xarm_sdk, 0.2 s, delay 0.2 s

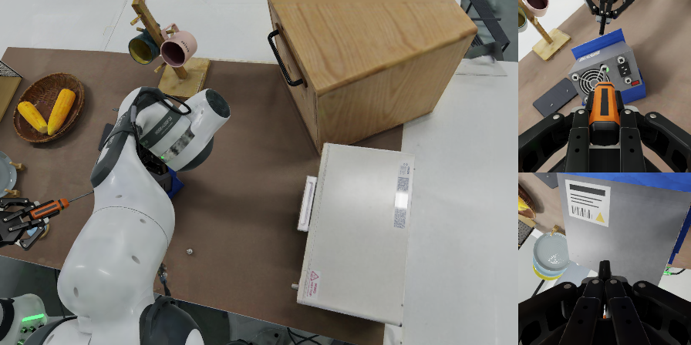R 494 -41 170, -26 78 -56, -69 -56 -46, 0. L 326 100 237, 68 -48 -55, -70 -65 -30, 25. Camera 254 -572 924, 31 24 -92, 20 -96 -18
right.set_servo_cartesian([493.7, -41.5, 170.0, -140.6, 43.2, -21.6])
right.set_gripper_position(1)
left.set_servo_cartesian([325.6, 99.9, 237.2, -151.7, -51.3, -70.0])
left.set_gripper_position(244)

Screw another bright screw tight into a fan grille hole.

right.set_servo_cartesian([525.1, -32.3, 139.7, -154.9, 32.0, -35.1])
left.set_servo_cartesian([327.0, 106.3, 231.0, -201.2, -54.4, -8.0])
left.set_gripper_position(0)
